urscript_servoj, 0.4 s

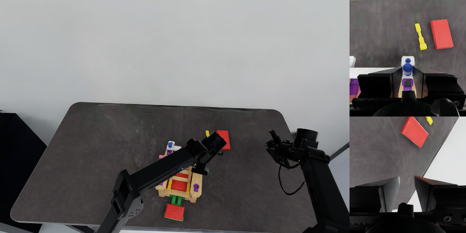R joints -18 83 72 -40 -24 47, 389 -354 199, 64 22 -74, 59 48 65, 24. L joints -52 124 118 -53 -28 142, 390 -73 166, 63 -8 -77, -13 -99 0, 15. Camera -55 41 886, 66 1 -75, 4 -100 2
servoj([-0.3104, 1.4438, 1.2483, -0.7033, -0.4125, 0.8206]) # right
rq_move(186) # right
servoj([-0.9154, 2.1650, 2.0551, -0.9190, -0.4828, 2.4850]) # left
rq_move(210) # left

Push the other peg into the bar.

rq_move(183) # right
servoj([-0.9196, 2.1530, 1.9975, -0.8749, -0.4880, 2.4703]) # left
rq_move(255) # left
